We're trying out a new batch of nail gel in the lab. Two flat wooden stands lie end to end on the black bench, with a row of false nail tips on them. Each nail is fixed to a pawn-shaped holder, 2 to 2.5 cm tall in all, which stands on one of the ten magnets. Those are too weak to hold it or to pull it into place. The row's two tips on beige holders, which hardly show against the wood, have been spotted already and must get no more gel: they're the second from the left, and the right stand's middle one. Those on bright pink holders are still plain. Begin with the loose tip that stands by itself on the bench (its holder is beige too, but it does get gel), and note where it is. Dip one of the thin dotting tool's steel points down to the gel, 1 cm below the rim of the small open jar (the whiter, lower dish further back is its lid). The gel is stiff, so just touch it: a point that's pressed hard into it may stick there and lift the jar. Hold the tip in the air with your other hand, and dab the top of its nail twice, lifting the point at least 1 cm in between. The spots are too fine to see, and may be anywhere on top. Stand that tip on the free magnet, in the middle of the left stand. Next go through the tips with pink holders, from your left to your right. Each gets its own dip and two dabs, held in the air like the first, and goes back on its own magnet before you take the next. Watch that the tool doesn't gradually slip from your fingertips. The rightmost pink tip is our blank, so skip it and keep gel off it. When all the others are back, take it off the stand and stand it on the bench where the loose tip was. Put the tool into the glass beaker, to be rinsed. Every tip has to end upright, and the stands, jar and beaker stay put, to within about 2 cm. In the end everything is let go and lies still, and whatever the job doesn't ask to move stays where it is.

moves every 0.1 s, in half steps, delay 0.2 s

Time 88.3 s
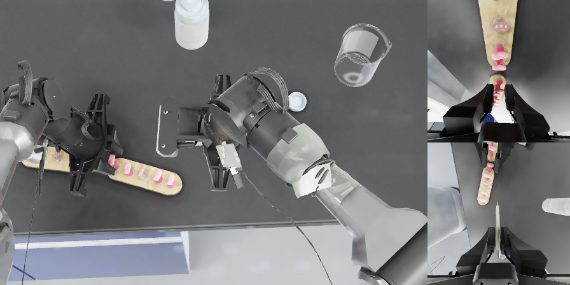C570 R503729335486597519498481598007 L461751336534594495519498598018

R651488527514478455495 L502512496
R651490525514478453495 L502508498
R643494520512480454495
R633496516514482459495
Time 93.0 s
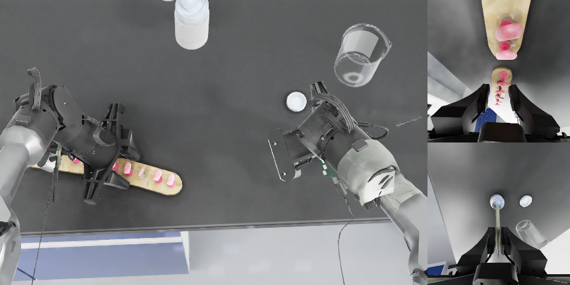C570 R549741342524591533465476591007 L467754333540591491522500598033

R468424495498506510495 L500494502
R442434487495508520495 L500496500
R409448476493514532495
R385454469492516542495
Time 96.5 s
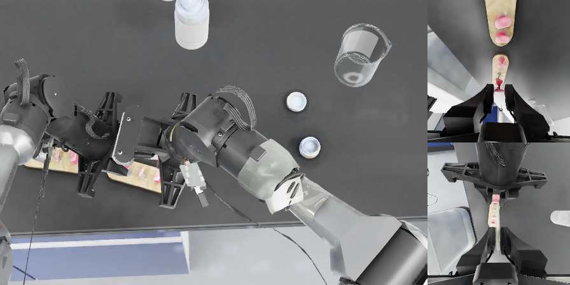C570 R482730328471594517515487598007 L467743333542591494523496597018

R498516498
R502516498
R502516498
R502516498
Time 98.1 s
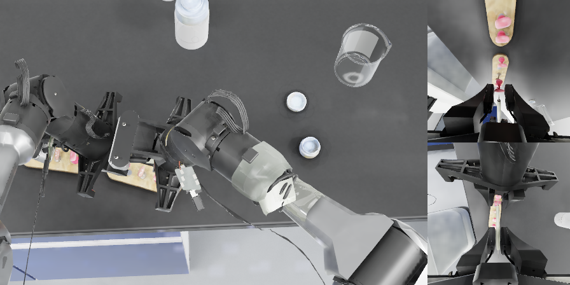C570 R481733328471594516514487598007 L467743333542591494523496597018

R504506502
R504506502
R504506502
R504506502
R504480500502500502495
R504452500506500506495
R504442500508500508495
R504432500510500510495
R502444502508500510495
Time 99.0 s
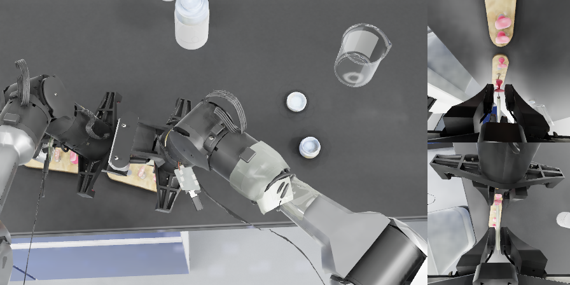C570 R481734328472595516514488598007 L467743333541591494523496597018

R502460502506500506495
R502496502500500500495
R502524504496500496495
R502536504494500494495
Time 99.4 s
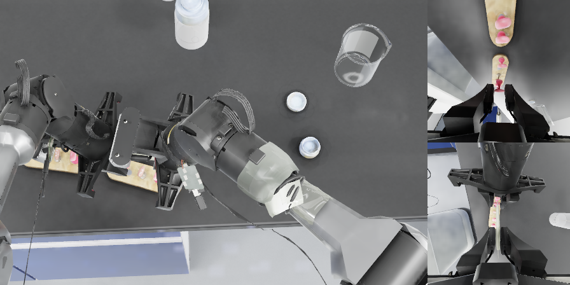C570 R481728328469593518514486598007 L467743333541591494523496597018

R502542504494500494495
R500522504
R500504504
R500502504
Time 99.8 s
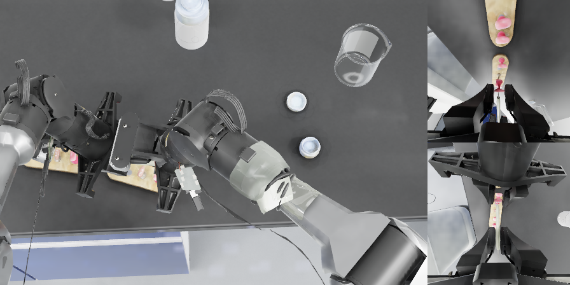C570 R481735328473595515514488598007 L467743333541591494523496597018

R500502504
R500502504
R502502504
R502486502 L502512500498500500490
R504472502 L502524500496500502490
R512456503500500498495 L500544500494500502490
R520442501500500496495 L500562500494500502490
R554452508507494488495 L500562502
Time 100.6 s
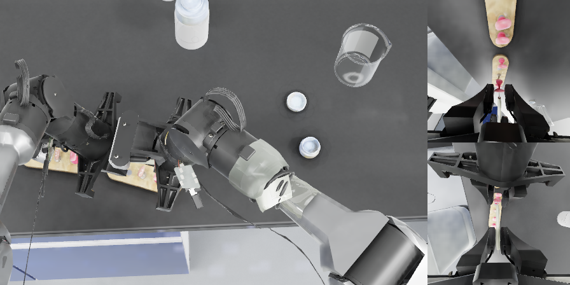C570 R481734328473595515514489598007 L467744333541591493523497597018

R583466514511488482495 L502554500
R617478521515482475495 L502536500
R635486524517480469495 L502524498
R645490524518478463495 L502518498
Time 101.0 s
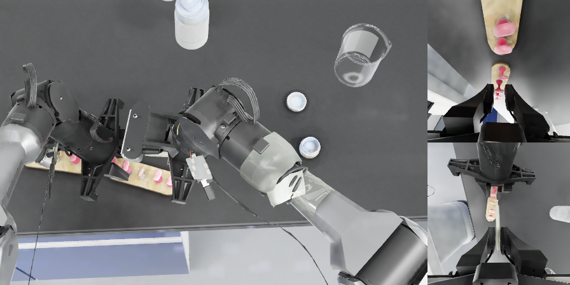C570 R489729330479596516510486599007 L467751333541591492522499597018

R645492526516478459495 L500516498
R645490526516476457495 L500516496
R647490524516476455495 L500516496
R647490524512476452495 L500514498
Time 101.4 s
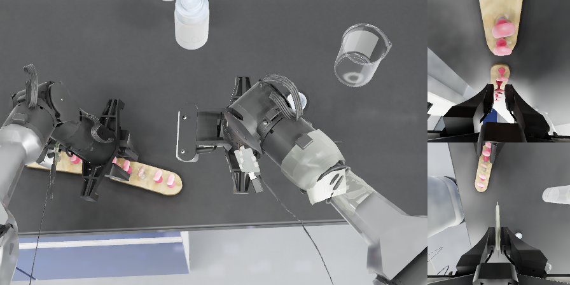C570 R511729335494597522496477597007 L467751333541591492522498597018

R647490526510476448495 L500510498
R633492526510478454495 L500504500
R623494519510480458495
R593514514507484466495
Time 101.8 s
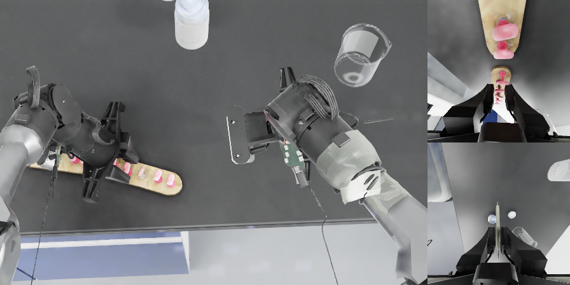C570 R530728339510595528481474595007 L467753333541591491523499597018

R568534511503488472495
R542544508501492480495
R528546503499494484495
R520532501499496488495
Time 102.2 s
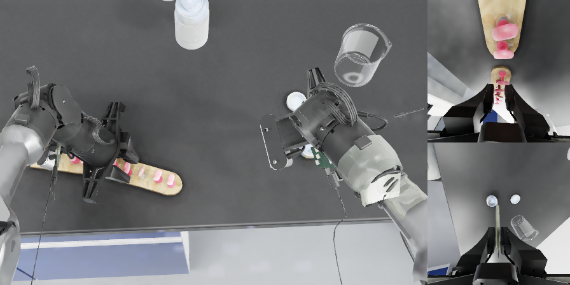C570 R546730342522592533469474592007 L467753333541591491523499597018

R518520501499498488495
R518508501499500488495
R518506499499500488495
R518504499498498490495
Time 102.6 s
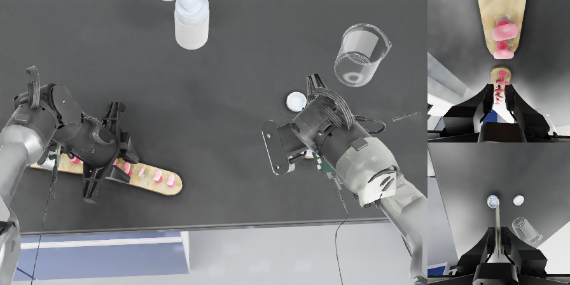C570 R546734342523591534467475591007 L467753333541591491523499597018

R516504499498498490495
R514504497498498490495
R512504497498500492495
R506504496
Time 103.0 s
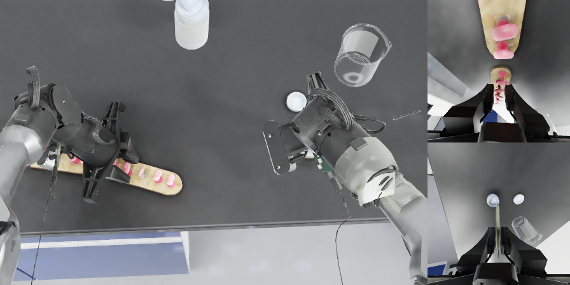C570 R547735343525591534466475591007 L467753333541591491523499597018

R502502496
hold
hold
hold
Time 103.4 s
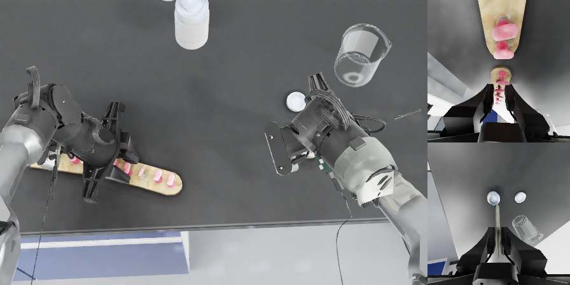C570 R548735343527590534465476591007 L467753333541591491523499597018

hold
hold
R500510498 L500500500500500502518
R500520496 L500500500500500502518
R500524498 L500484500500500500512
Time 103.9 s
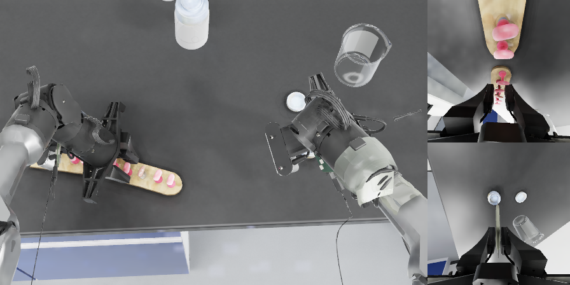C570 R549735342527590534466476591007 L467753333541591491523499597020

R498524502 L498464500
R494514506 L506450498
R494508506 L514440497502502500500
R494502504 L544452490502510502500
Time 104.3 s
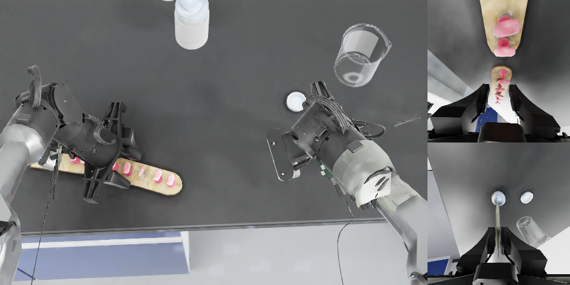C570 R550739341529590532466478592007 L468752333541591490523500597034

R496500504 L571466483502516502500
R496500504 L569488481502514502500
R496500504 L553504486502510500500
R496500504 L524520495
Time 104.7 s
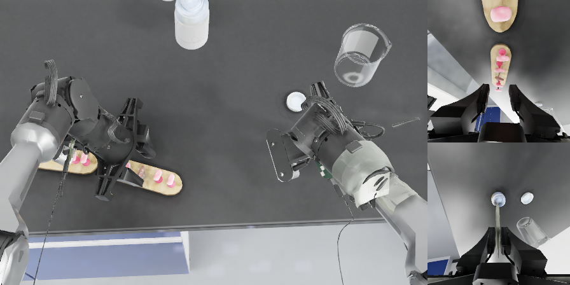C570 R550739341529590532466478592007 L476747331540591488528500596034

L508528502
L502520504
L502510502
hold
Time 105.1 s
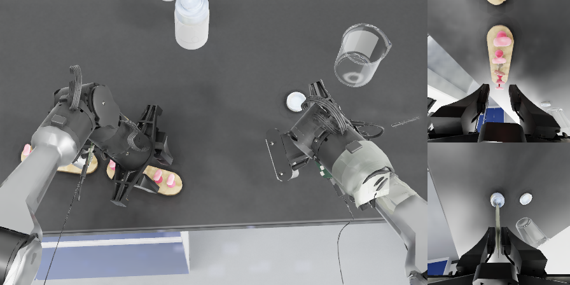C570 R549739341528590533466477591007 L480749330539591487531500595034

hold
hold
R500510498 L500500500502502502500
R500518496
R500516496 L500502502502506506500
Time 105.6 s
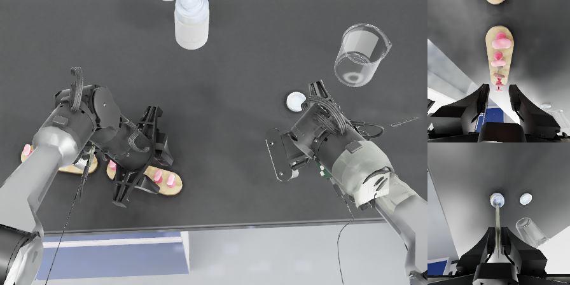C570 R549739341528590533466477591007 L480751330539591488531500595034

R500510498 L496504502504506508500
R500506498 L494506504506508510500
R500506498 L494506504506508510500
R500490498 L494506506505508512500
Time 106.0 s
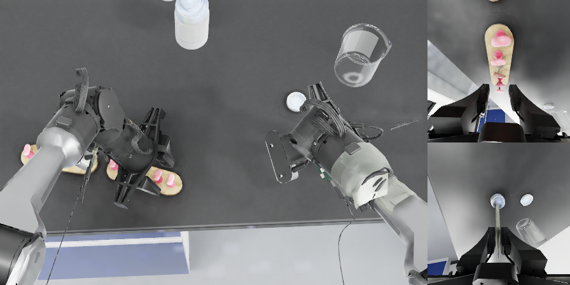C570 R549741341528590534466476591007 L481751329537592487533500594034

R500472498 L496506508505506512500
R498446498498502502495 L494504510505506512500
R494422500 L494504510505506512500
R476426491497508514495 L494502510506506510500
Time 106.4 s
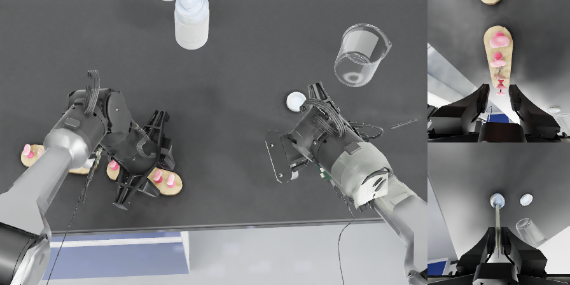C570 R549740342528590534466476591007 L481753329532594487538500593034

R461440484495516522495 L494502508506506508500
R443456473493522534495 L494500508504504506500
R429462469492526540495 L494500508504502504500
R421466465494530546495 L496498508
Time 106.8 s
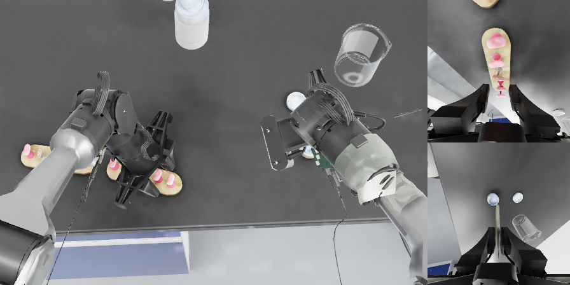C570 R545731341524592531472476593007 L481753329528595487540500591034

R419466464494532548495 L496498508
R414466462492532548495 L496498508
R410468462490532548495 L498498506
R402472462488532548495
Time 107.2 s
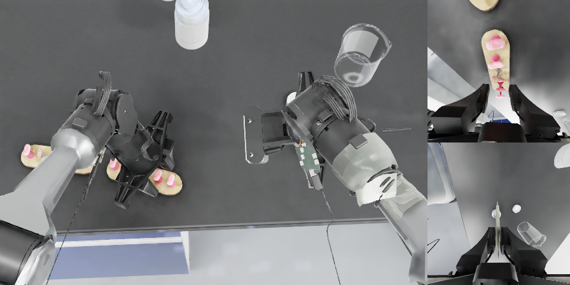C570 R535728336509597524492476597007 L480753329527596488541500591034

R396476461486532545495
R388480461486532545495 L500500500500500500476
R382486459484532545495 L500500500500500500476
R378492461486532545495 L500500500500500500487
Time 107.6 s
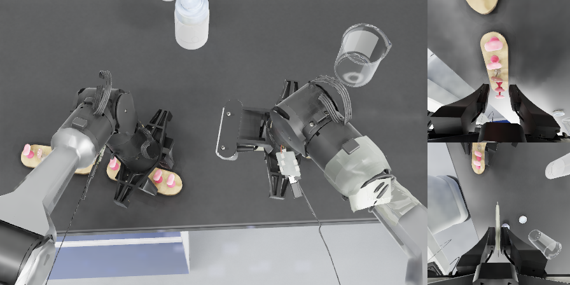C570 R523726331495598519510481598007 L480753330526596489541500591034

R376492463488532548495 L500500500500500500493
R391496469492528544495 L500488500500500500493
R407500474492524540495 L500478500500500500493
R435510483495516528495 L500458498502500500490
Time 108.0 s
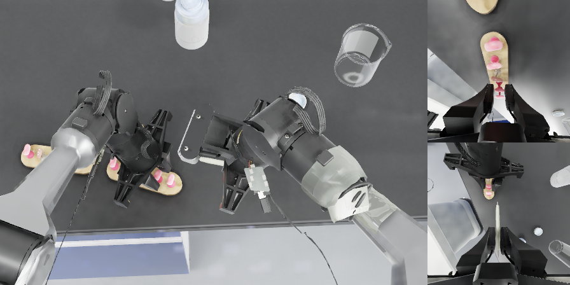C570 R508727325481597515529491595007 L480753330526596489541500591018

R454514492495510522495 L498442496504500498490
R468504497497506516495 L500442494
R474494499497504516495 L500450494504502496490
R476484499499504514495 L498470494
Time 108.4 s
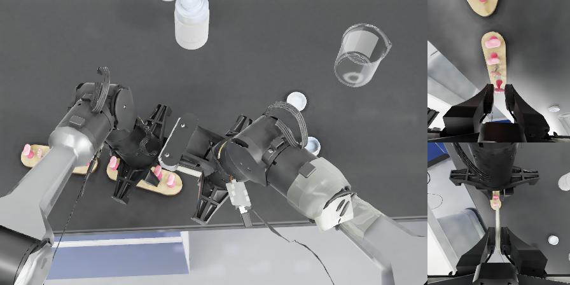C570 R498731321472595514538497593007 L480748331526596490541498591018

R478482499499504514495 L498482496
R478482499499504514495 L498486496
R478482499499504514495 L498488496
R482484499499502512495 L498488498
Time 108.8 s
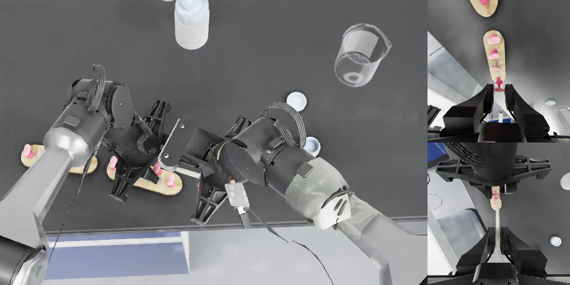C570 R498732321472595514538498592007 L480745330527596491541497591018

R488486499500502508495 L498488498
R494490500 L498490498
R498490502 L498492498
R498492502 L500496500
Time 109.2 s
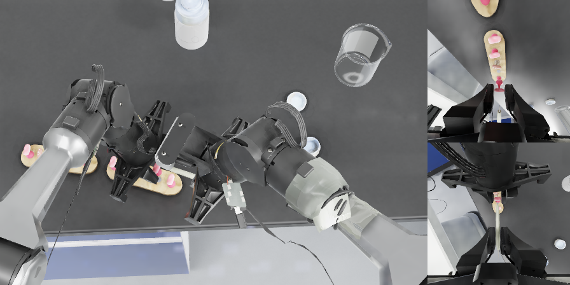C570 R495732321468594513540501592007 L480744330527596491541497591018

R500494502
R500496502
hold
hold
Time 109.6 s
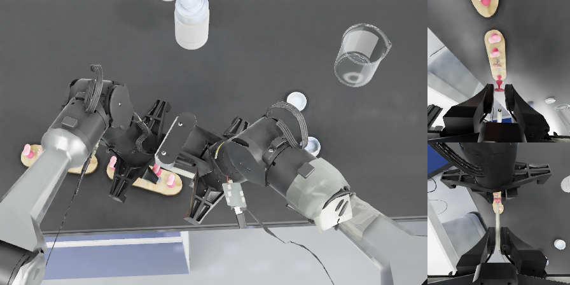C570 R495731321467593514540501592007 L480743330527596491542496591018

hold
R494506504
R490512506
R486518505
R484524503
R488522501
R492514500
R494510498
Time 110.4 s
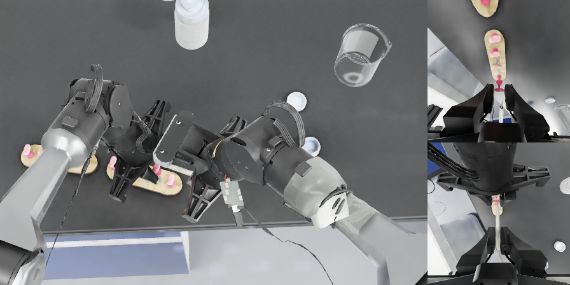C570 R494732322467593515540500592007 L480743330527596491542496591018

R494508498
R496508498
R496508498
R498506500
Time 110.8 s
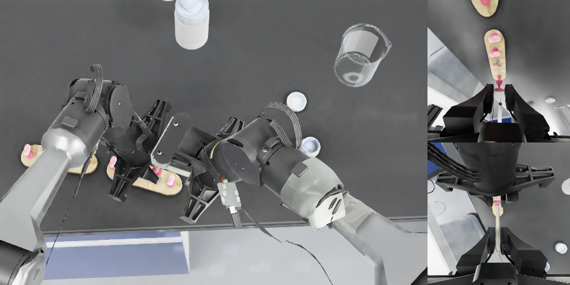C570 R493733322467593515540500592007 L480743330527596491542496591018

R498504500
hold
hold
hold
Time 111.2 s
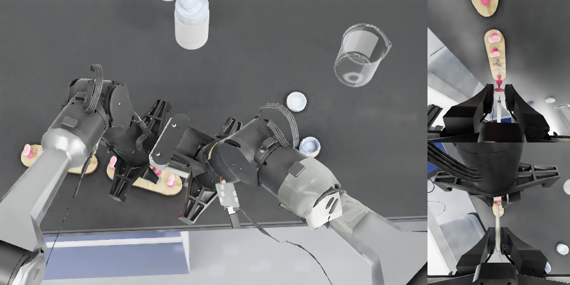C570 R493734322467593514539500592007 L480743330527596491542496591018

R502510500498500498495
R502520500496500496495
R502520500
R502512500
R502506500
R504506500
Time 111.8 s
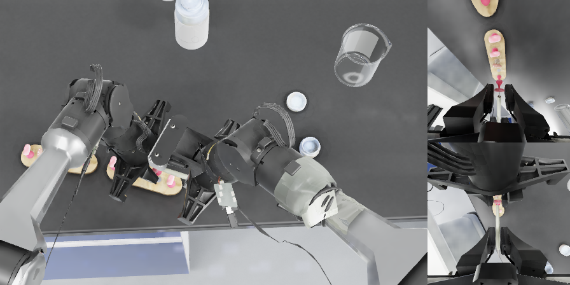C570 R493736322468594513539501592007 L480743330527596491542496591018

R504506500
R504506498
R504480498504500502495
R502454498508500508495
R502442498510500510495
R504438498512500511495
R504458498508500506495
R504478498
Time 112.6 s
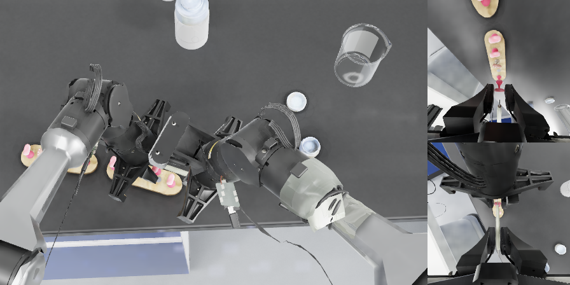C570 R492731322465592516539499592007 L480743330527596491542496591018

R504512498498500498495
R504538500492500492495
R504550500490500490495
R504556500490500490495
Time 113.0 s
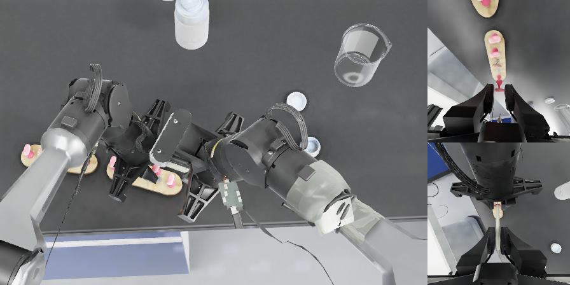C570 R492728322464592517539498592007 L480743330527596491542496591018

R504534498494500494495
R504514498
R504504498
R504504498
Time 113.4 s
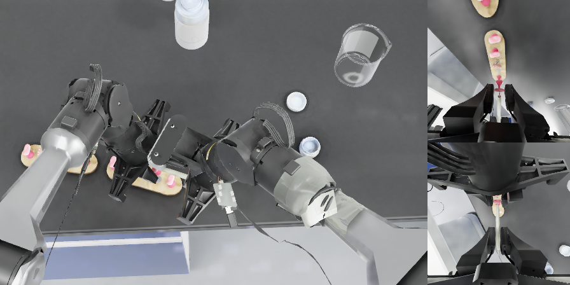C570 R493736322468594513539501592007 L480743330527596491542496591018

R504504498
R504504498
R506486498 L500512500498500502490
R506470496 L500524500496498502490
R516452503500498496495 L500544500496498504490
R522434511502496494495 L500560500496498504490
R549432534509486484495 L500558498
R572440555513478477495 L500550496
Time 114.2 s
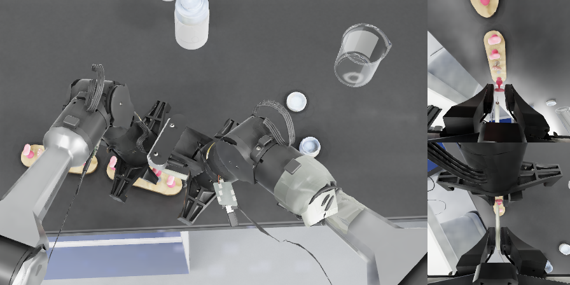C570 R493733322469594511539502592007 L480746330527596491541498591018

R591450568519468471495 L502530496
R599460572525466471495 L502518496
R601466570527464469495 L502512494
R599466570531466469495 L502512494
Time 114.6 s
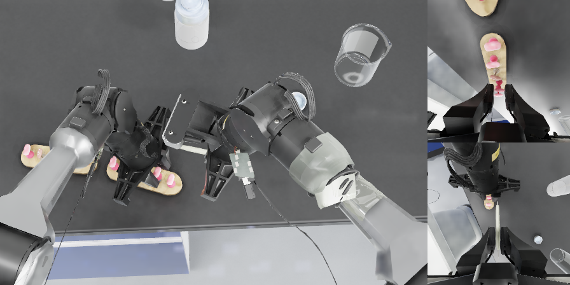C570 R502724330476596515528492596007 L480752331526596490540498592018

R599458568533466469495 L500512494
R597452568535468468495 L500510494
R595450568534468463495 L500508496
R593452570532470459495 L500504498
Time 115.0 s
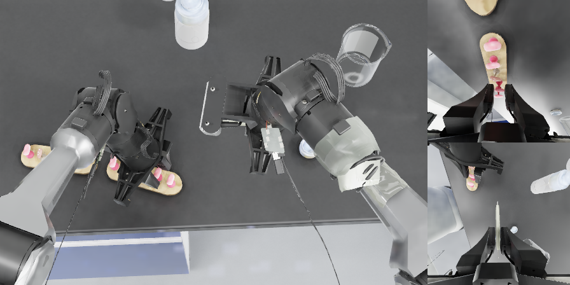C570 R515722339486596523510478597007 L480753330526596490540499592018

R593450572530470457495
R593452574526470453495
R593456572524472451495
R593464570522472449495
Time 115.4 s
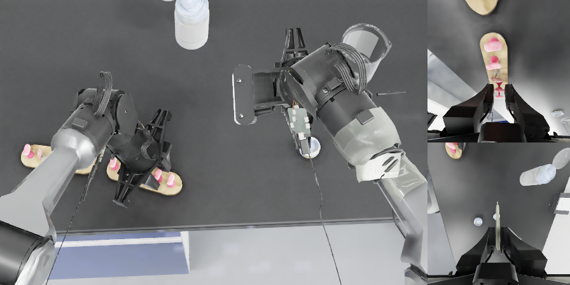C570 R528717350497593536489464592007 L480753330526596490541499591018

R593470570516472447495
R591470574514472445495
R591470578512470444495
R591472576511470442495
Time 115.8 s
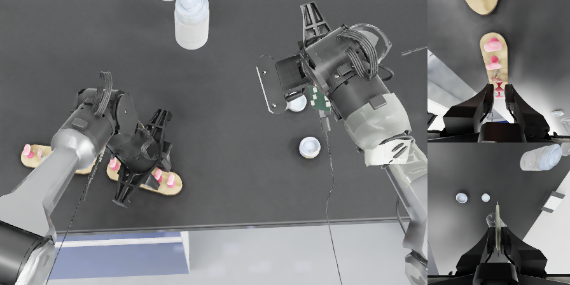C570 R540713360510588546465460585007 L480753330526596490541499591018

R591472574506470446495
R587470572504470448495
R575478563502474456495
R564486555500480462495
